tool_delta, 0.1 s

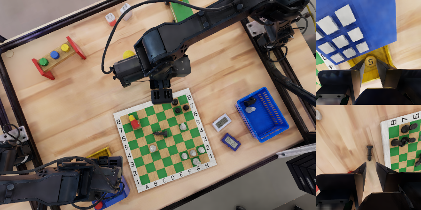R 1 630 159, 0 100 0, 10 0 -100, 22. L -198 680 -115, 0 100 0, -100 0 -6, 27. Camera 704, 0 99 11, 100 0 0

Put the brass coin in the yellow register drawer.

R500500500500500500502 L500500500500500500489
